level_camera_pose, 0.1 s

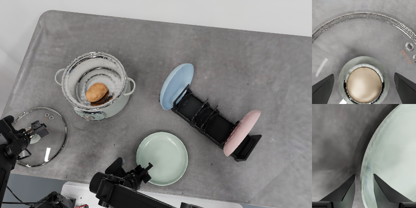R -42 800 -10, 36 89 27, 69 -45 57, 22. L -474 766 136, -26 87 42, 85 0 53, 75. Camera 821, 0 95 32, 100 0 0
R490700247536589527569455557022 L381691284474587542585500553075

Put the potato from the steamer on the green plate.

R490700247537589527569454557022 L382692284474587541585500553076
